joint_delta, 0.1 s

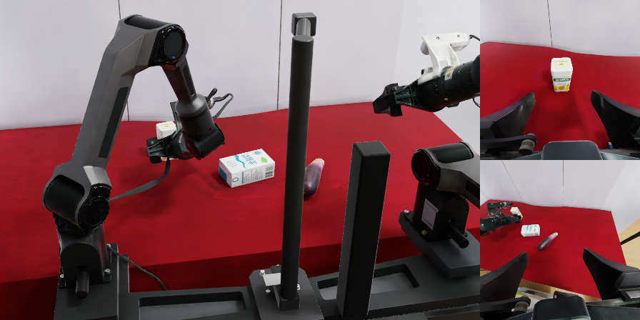R joints 8 1 -27 6 64 -3, 108 -272 259, 79 26 -56, 26 -96 -7, 100. L joints -49 124 -50 -74 -53 23, 382 119 63, 85 17 -50, 20 -98 1, 100. Camera -820 213 711, 85 -17 -50, -19 -98 0

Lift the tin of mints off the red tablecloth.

L500500500500500500499
